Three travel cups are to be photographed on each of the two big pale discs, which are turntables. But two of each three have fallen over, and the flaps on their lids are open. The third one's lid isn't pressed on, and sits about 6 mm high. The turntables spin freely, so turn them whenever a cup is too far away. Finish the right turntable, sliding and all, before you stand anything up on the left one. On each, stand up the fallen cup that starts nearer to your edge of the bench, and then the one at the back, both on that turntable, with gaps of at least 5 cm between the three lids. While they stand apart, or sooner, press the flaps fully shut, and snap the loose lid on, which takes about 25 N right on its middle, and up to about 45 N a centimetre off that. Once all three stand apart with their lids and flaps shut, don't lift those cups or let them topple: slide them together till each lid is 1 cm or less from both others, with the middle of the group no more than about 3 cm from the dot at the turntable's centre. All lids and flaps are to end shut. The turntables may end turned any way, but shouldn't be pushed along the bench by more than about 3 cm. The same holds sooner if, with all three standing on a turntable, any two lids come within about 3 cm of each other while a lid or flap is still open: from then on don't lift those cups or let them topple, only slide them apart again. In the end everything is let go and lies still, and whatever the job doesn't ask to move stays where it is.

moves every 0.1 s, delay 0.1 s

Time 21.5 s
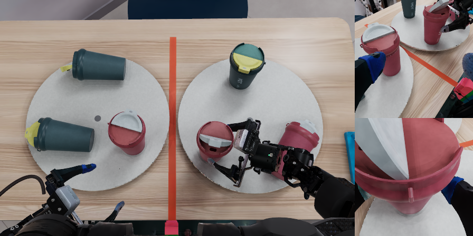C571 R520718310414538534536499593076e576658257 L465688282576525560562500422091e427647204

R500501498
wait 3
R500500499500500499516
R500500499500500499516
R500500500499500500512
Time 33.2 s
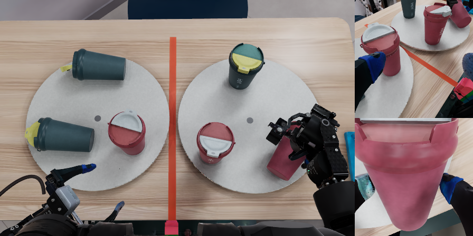C571 R572728307505600508581501442075e573663250 L465688282576525560562500422091e427647204

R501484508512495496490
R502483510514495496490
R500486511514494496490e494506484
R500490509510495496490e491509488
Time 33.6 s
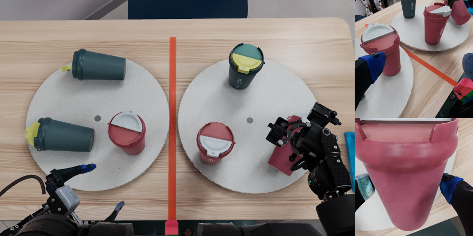C571 R572723310508597524585506448073e574663245 L465688282576525560562500422091e427647204

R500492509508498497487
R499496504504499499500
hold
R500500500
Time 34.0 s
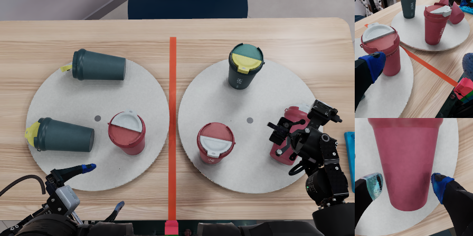C571 R572721313510594533587508451059e572665242 L465688282576525560562500422091e427647204

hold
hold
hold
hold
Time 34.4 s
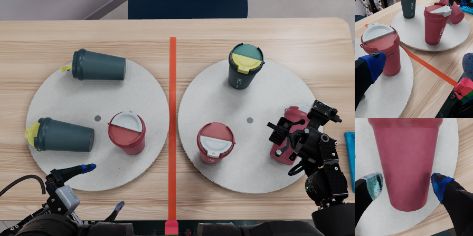C571 R572721313511594534587508451059e572665242 L465688282576525560562500422091e427647204

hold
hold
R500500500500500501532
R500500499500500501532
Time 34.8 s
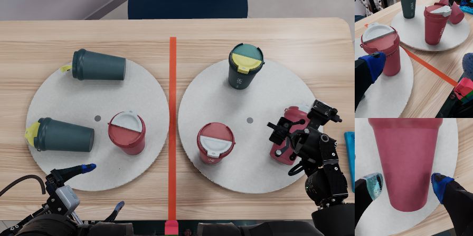C571 R572720313511593534587508451065e572665242 L465688282576525560562500422091e427647204

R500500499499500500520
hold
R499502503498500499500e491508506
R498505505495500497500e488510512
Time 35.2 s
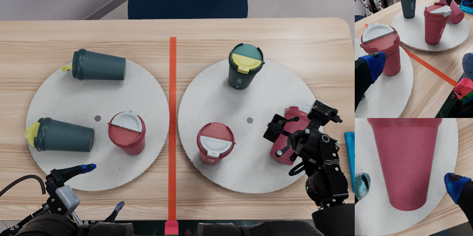C571 R572721313511594533587507451090e571665243 L465688282576525560562500422091e427647204

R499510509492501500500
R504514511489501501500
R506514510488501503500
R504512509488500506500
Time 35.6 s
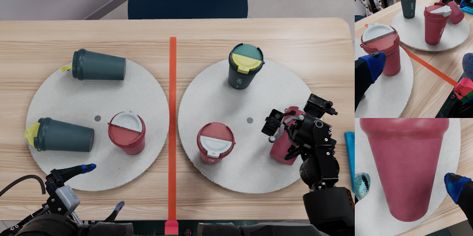C571 R572725315511597521587501450090e568667251 L465688282576525560562500422091e427647204

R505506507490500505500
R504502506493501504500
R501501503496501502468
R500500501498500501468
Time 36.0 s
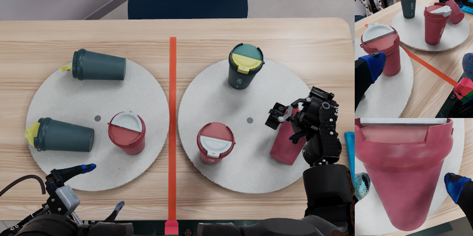C571 R574728318505599509587500450084e567666260 L465688282576525560562500422091e427647204

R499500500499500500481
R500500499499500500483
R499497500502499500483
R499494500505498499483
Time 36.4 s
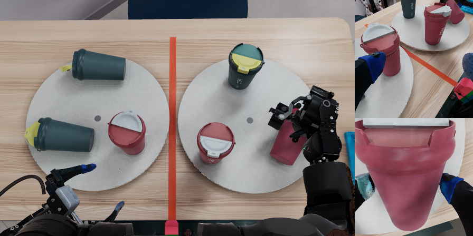C571 R574728318504600508587500450076e567666260 L465688282576525560562500422091e427647204

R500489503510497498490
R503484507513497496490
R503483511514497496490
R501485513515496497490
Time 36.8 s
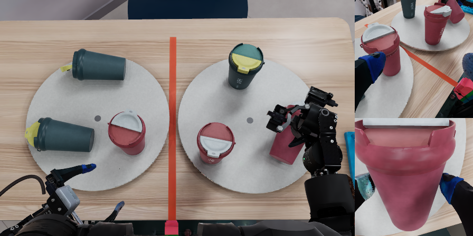C571 R573724319507598520589503455076e568667254 L465688282576525560562500422091e427647204

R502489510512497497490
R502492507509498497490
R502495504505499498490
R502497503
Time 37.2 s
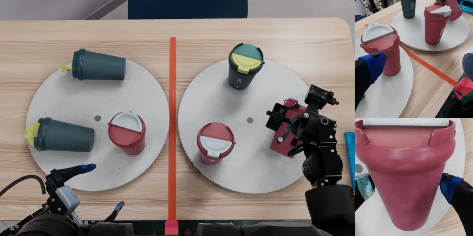C571 R572721322509594534591506459076e568667250 L465688282576525560562500422091e427647204

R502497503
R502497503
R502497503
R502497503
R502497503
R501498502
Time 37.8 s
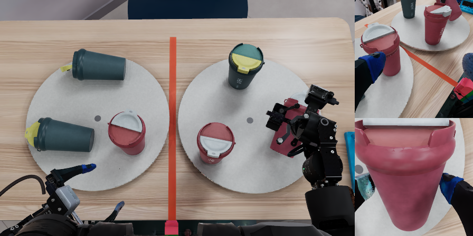C571 R573721322509593535591507459076e568667250 L465688282576525560562500422091e427647204

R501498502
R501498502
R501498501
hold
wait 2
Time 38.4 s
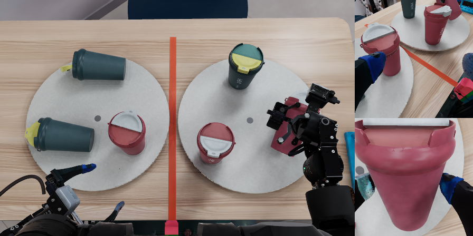C571 R573721323509593535591507459076e569667250 L465688282576525560562500422091e427647204

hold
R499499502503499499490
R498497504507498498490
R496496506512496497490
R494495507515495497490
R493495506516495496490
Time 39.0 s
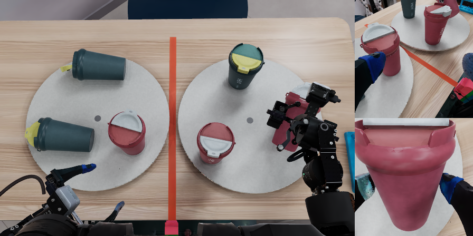C571 R573718326512587548593508463076e568668246 L465688282576525560562500422091e427647204

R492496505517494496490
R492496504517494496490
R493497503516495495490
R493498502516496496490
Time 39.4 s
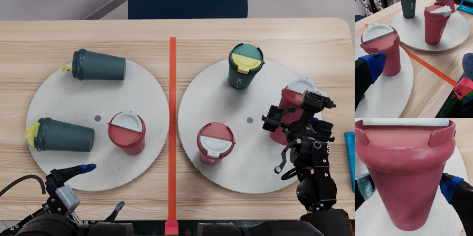C571 R571715329512571569596510473076e566669239 L465688282576525560562500422091e427647204

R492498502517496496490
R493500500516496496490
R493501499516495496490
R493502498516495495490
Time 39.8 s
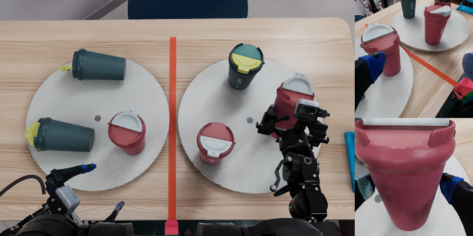C571 R568712331511550586598509482076e562671235 L465688282576525560562500422091e427647204

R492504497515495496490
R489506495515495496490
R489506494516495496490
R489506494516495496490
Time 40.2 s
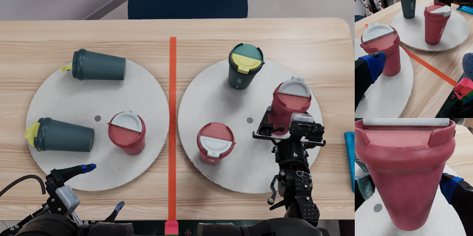C571 R566711331508525596599505490076e559672233 L465688282576525560562500422091e427647204

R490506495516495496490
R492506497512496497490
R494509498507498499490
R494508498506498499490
